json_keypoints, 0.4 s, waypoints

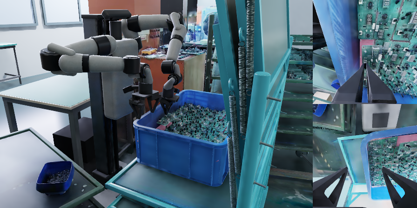R 311 -188 263, 0 -2 -100, 2 100 -2, 89. L 267 43 182, -10 3 -99, 98 15 -10, 5. Camera 916 -975 666, -54 77 -34, 82 57 0
{"right": {"points": [311.8, -185.6, 382.9, 310.3, -242.0, 263.9, 312.2, -133.4, 262.0]}, "left": {"points": [279.2, 39.4, 301.0, 279.5, 45.0, 180.5, 254.5, 41.2, 182.9]}}

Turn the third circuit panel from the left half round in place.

{"left": {"points": [268.3, 45.2, 297.2, 261.1, 51.5, 177.2, 241.5, 48.4, 179.9]}}
